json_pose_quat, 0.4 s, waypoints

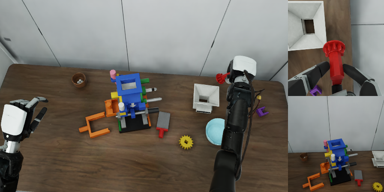R 635 -362 167, 16 -1 -99, 98 -10 16, 21, tips -2 135 179, -6 174 176, -16 123 108, -30 128 112, -51 130 118. L 407 321 248, 66 -46 -59, 54 -26 80, 21, tips 45 141 167, 43 180 163, 39 129 100, 54 131 101, 76 130 103. Camera 102 -56 1005, 44 4 -90, 8 -100 0
{"right": {"position": [0.635, -0.362, 0.167], "rotation": [0.058, 0.739, 0.668, 0.057], "gripper": 0.021, "thumb": [-0.002, 0.135, 0.179], "index": [-0.006, 0.174, 0.176], "middle": [-0.016, 0.123, 0.108], "ring": [-0.030, 0.128, 0.112], "little": [-0.051, 0.130, 0.118]}, "left": {"position": [0.407, 0.321, 0.248], "rotation": [0.408, 0.771, 0.450, 0.190], "gripper": 0.021, "thumb": [0.045, 0.141, 0.167], "index": [0.043, 0.180, 0.163], "middle": [0.039, 0.129, 0.100], "ring": [0.054, 0.131, 0.101], "little": [0.076, 0.130, 0.103]}}

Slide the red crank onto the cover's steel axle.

{"right": {"position": [0.591, -0.275, 0.175], "rotation": [-0.097, 0.662, 0.706, 0.231], "gripper": 0.000, "index": [-0.006, 0.173, 0.176]}, "left": {"gripper": 0.025, "thumb": [0.045, 0.142, 0.167]}}
